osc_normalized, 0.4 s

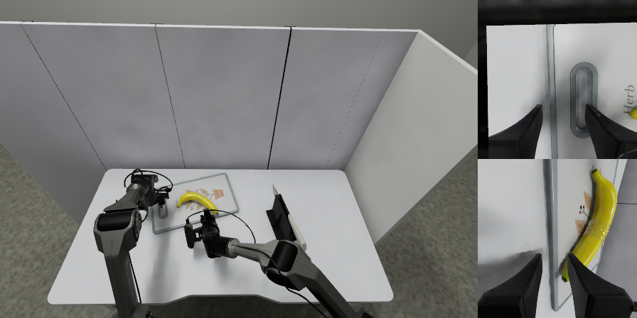R 375 148 40, 69 24 -69, 66 20 73, 29. L 443 379 43, 16 5 -99, 30 -95 0, 52. Camera -106 36 940, 68 -1 -73, 1 -100 2

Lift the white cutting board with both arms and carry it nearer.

[0.015, 0.000, -0.006, 0.000, 0.000, 0.000, 0.43, 0.008, 0.004, -0.013, 0.000, 0.000, 0.000, -0.02]
